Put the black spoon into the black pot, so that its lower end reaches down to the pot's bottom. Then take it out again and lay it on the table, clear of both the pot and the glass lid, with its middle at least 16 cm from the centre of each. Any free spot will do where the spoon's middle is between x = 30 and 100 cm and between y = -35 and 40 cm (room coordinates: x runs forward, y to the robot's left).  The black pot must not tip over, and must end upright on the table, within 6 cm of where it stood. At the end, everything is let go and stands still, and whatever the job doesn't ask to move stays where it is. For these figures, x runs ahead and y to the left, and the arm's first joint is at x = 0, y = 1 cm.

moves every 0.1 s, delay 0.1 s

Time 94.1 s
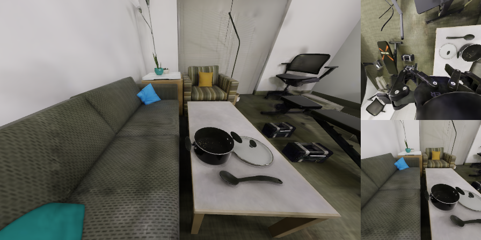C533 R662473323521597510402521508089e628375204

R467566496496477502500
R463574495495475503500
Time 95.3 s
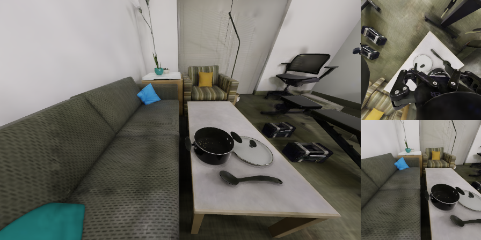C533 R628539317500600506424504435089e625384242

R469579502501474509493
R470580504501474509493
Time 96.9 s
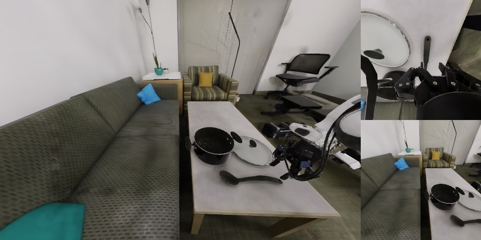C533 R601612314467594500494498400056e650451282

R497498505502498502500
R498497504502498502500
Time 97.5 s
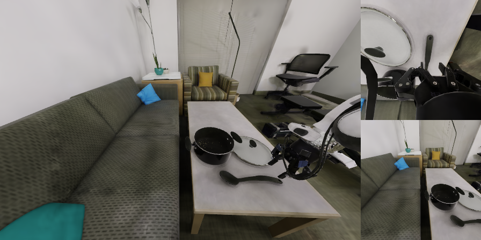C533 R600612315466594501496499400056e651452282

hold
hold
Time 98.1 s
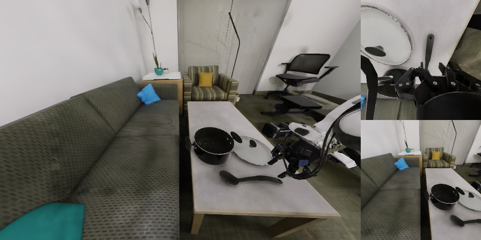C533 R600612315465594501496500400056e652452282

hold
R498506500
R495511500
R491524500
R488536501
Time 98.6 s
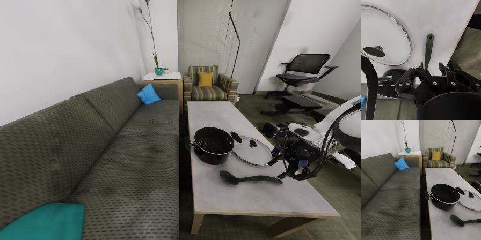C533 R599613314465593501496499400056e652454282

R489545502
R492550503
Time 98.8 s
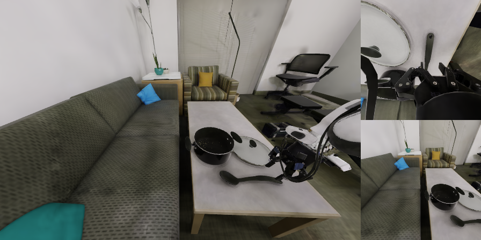C533 R597618314464593500496499400056e651458282

R497546504
R501540505
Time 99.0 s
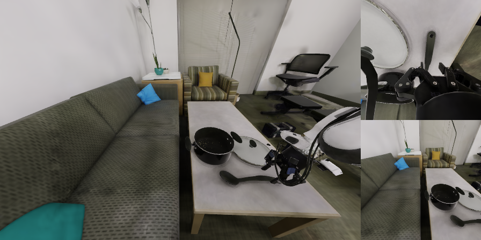C533 R595624314463593500496498400056e650464282

R504529505
R504520505
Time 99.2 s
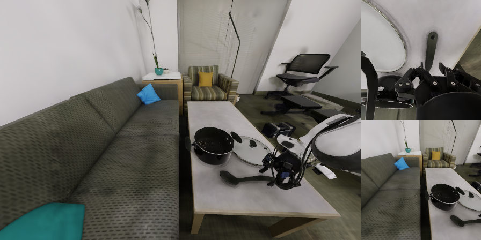C533 R595629314463593501496499400056e649469282

R504512504
R504508503
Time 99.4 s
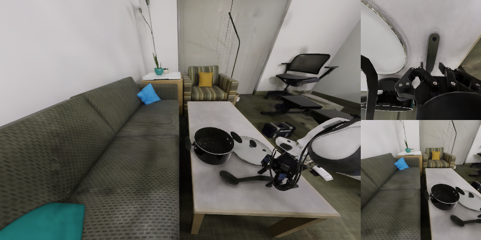C533 R595631315463593501495499400056e649471281

R504505502
R504504501
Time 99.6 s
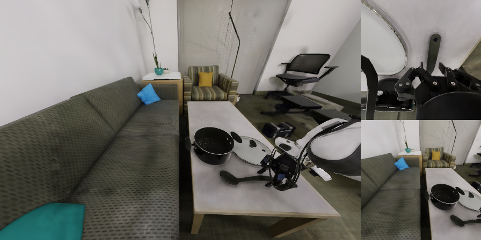C533 R595631315463593501495500400056e649472281

R503504500
R503504499
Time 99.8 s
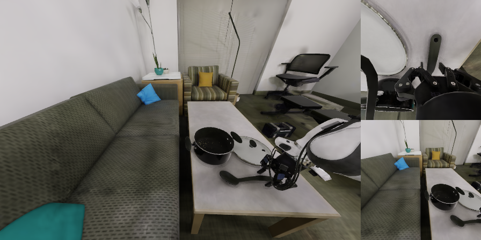C533 R595631315463593502495500400056e649472281

R503503499500499498460
R502502500499500498460
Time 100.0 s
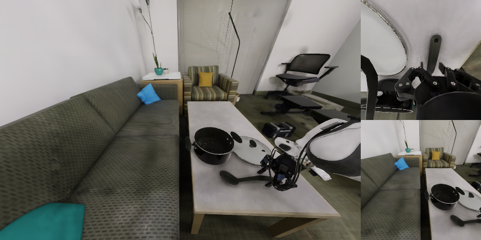C533 R596632315464593501497500400053e648472282

R502500500499500499460
R501499500499501499460
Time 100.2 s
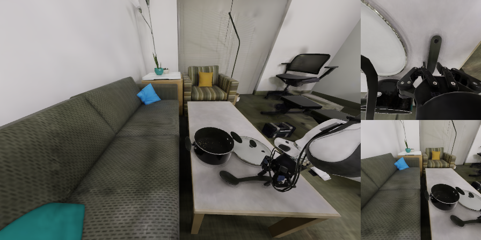C533 R596632315465594501497500400032e647472282

R501499500499501500468
R501499499499501500473
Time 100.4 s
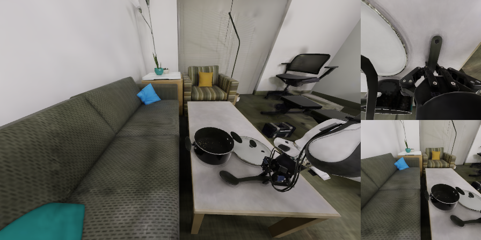C533 R596632315465594501498500400026e647472282

R501499499499501500474
R501499499499501500474
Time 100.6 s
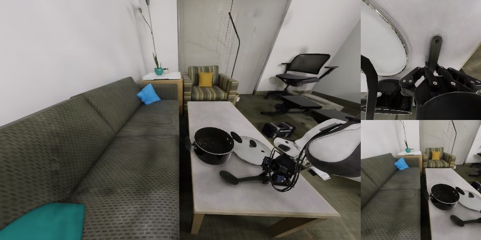C533 R596632315465594501497500400026e647472282

hold
hold
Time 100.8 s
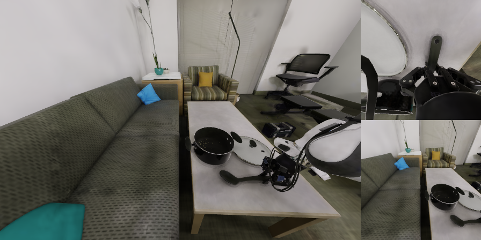C533 R596632315465594501497500400026e647472282

hold
hold
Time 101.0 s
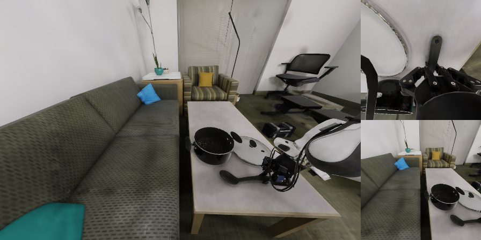C533 R596632315465594501496500400026e647472282

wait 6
R500492500
R500485500500499499490
R500469501501499497490
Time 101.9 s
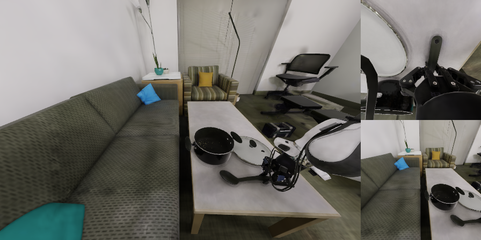C533 R596631315466594501496500400026e647471282

R499454501502498496490
R498435504503497494490
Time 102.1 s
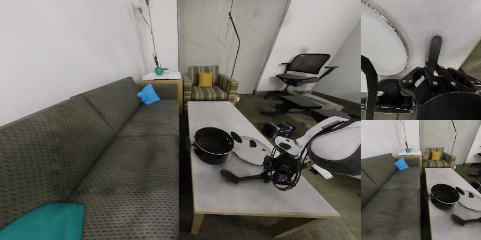C533 R597628315467594500497499400026e647466283

R498421507505497492490
R497415515505498490490
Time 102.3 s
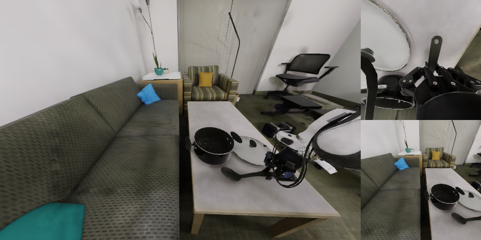C533 R597619317469595501499501400026e644458284

R497413521505499488490
R494419533505501486490
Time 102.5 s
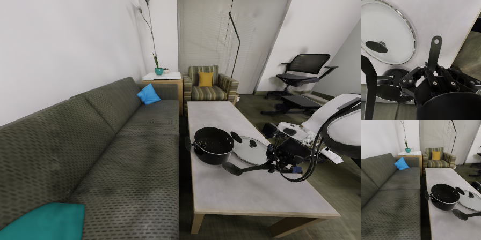C533 R596608321474596503500503400026e638446284

R492427542504503484490
R489441552503505482490
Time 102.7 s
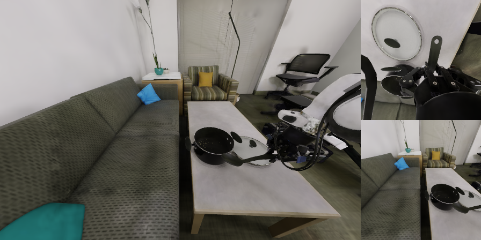C533 R596597327481598506499506400026e629435283

R486451560502506481490
R484465563502506482490
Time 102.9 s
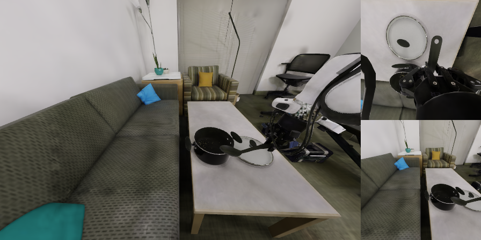C533 R596589335492599507497506400026e618428280

R482477563502506483490
R485489554501505486490
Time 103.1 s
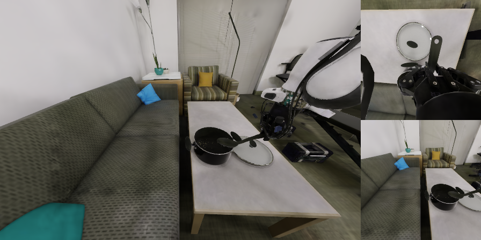C533 R593583344502600508495508400026e608425278

R488498544501504489490
R491506531501502493490
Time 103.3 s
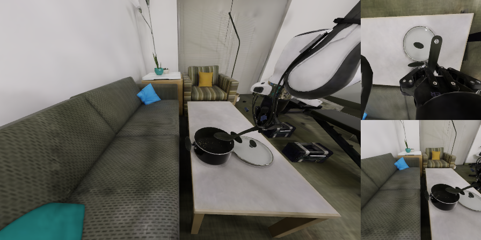C533 R592579351509599508493508401026e602425276

R493512522500501496490
R494515513
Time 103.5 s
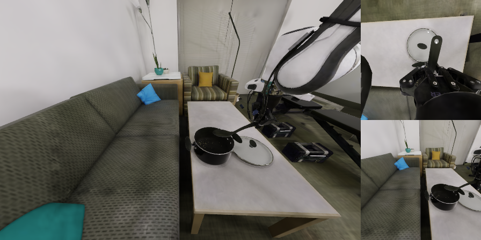C533 R592578354513599508492509401026e599426276

R494514508
R493513505
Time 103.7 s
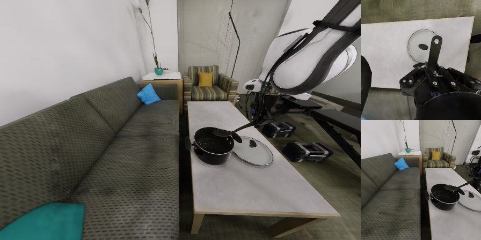C533 R592579355513599508492509401026e598427276

R493511504
R492511503
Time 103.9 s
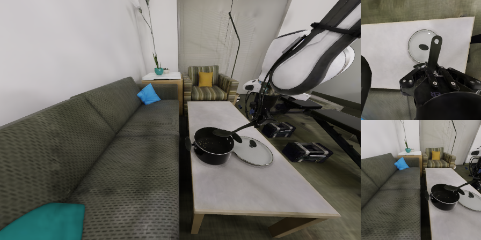C533 R592579356514599508492509401026e598428276

R492510502
R492510502
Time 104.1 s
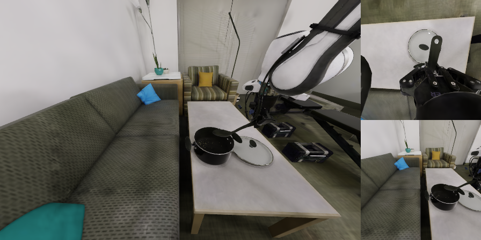C533 R592580356514599508492509401026e598429277

R493507501
R495504501
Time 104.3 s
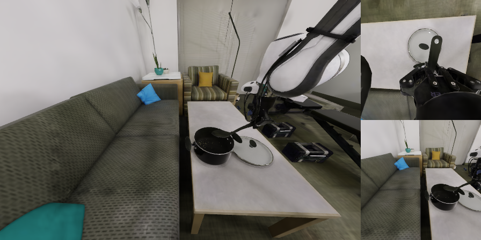C533 R591582356513599508492509401026e598430277

R498501501
hold
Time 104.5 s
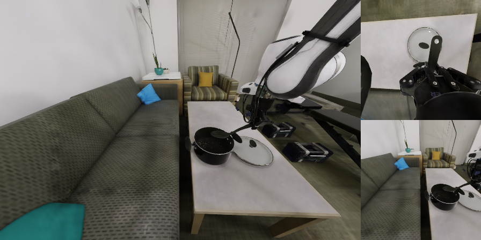C533 R590582356513599508492509401026e597431277

R501498500
R501498499
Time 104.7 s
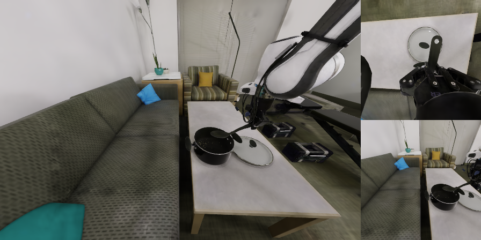C533 R590582357513599508492509401026e597431277

R501498499
R501498499
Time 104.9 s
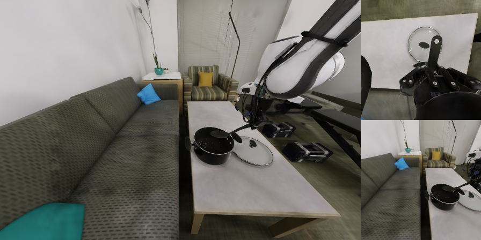C533 R590582357513599508492509401026e597431277

R501498499
R501498499
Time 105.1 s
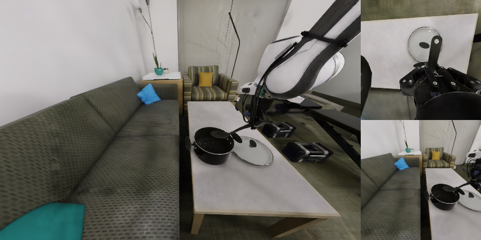C533 R590582357513599508493509401026e597431277

R501498499
R501498499
R501498498
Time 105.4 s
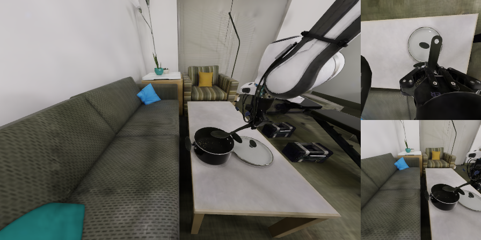C533 R590582357513599508493509401026e597431277

R500498498
R499498498
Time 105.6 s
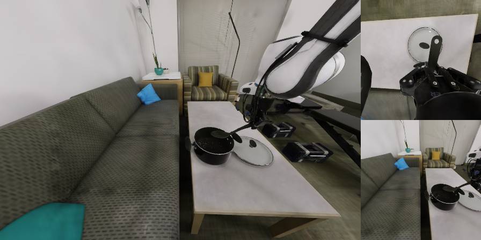C533 R591582357513599508493509401026e597431277

R499498498
R499499498
R499499498
R499500498
hold
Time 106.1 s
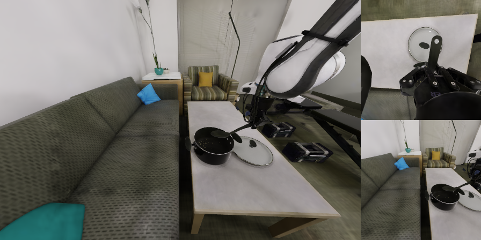C533 R590582357513599508493509401026e597431277

hold
hold
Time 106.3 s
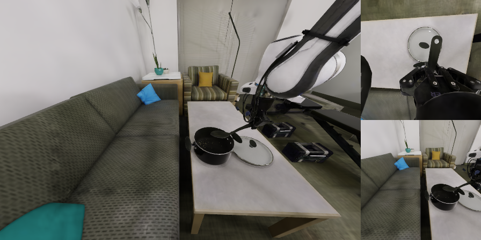C533 R590582356513599508493509401026e597431277

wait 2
R496503500501500498490
R491507500501500496490
R481514502502499490490
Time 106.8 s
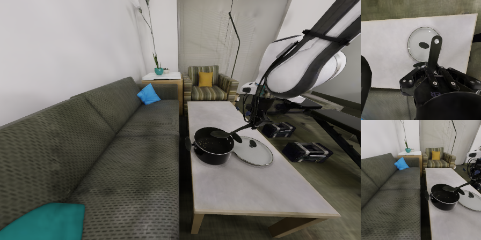C533 R590582356513599507493508401026e597431277

R473522504502499485490
R467530509504498480490
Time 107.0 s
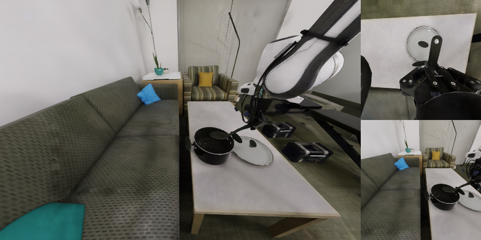C533 R587583354516599506494507400026e593432276

R463536514505497477490
R468538518506497477490
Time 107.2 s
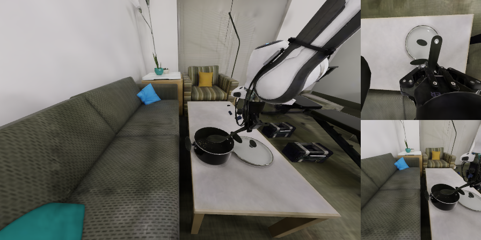C533 R582585354522597506495507400026e588436274

R474537521507497478490
R484532523507497481490
